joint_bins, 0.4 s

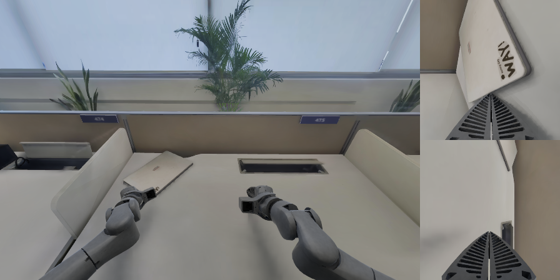R joints -49 -47 -43 -129 -56 -50 37, 560 -146 83, 80 11 -59, 59 1 81, 0. L joints 48 38 29 -103 41 56 -20, 616 394 13, 75 33 -58, -49 -31 -81, 0. Base. Camera 49 24 670, 85 1 -53, 1 -100 0

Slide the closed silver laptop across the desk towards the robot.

128 128 128 128 128 128 128 0 127 120 138 122 136 143 127 0 128 128 128
